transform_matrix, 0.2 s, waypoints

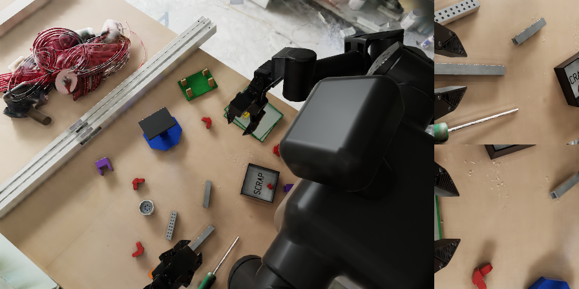R 280 -118 47, 2 40 -91, 100 -6 0, 59. L 146 296 57, -4 -49 -87, -99 11 -1, 42. Camera 137 185 964, 17 -22 -96, -79 -62 0
right matrix: 0.055 0.998 0.022 0.280 0.913 -0.059 0.404 -0.118 0.404 -0.002 -0.915 0.047; gripper: 0.059
left matrix: -0.100 -0.994 -0.044 0.146 -0.865 0.109 -0.489 0.296 0.491 -0.011 -0.871 0.057; gripper: 0.042

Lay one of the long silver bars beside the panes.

right matrix: 0.070 0.997 0.031 0.282 0.913 -0.077 0.401 -0.125 0.402 0.000 -0.916 0.047; gripper: 0.060
left matrix: -0.105 -0.993 -0.047 0.150 -0.861 0.114 -0.495 0.292 0.497 -0.011 -0.868 0.057
